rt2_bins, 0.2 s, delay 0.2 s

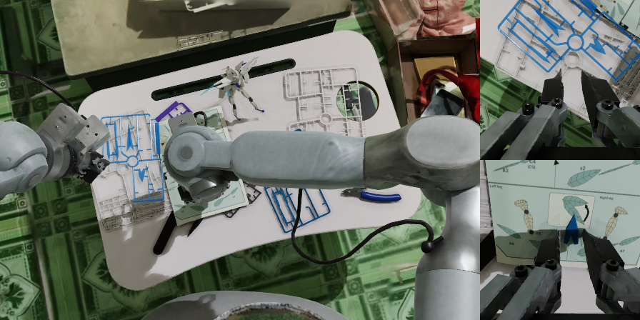R 349 106 21, 0 0 -100, 42 -91 0, 19. L 387 296 100, 23 -20 -95, -65 -76 0, 17. Camera 124 25 1207, 25 2 -97, 7 -100 0

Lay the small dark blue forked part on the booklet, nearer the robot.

0 128 121 150 128 128 128 200 128 128 128 128 128 128 208
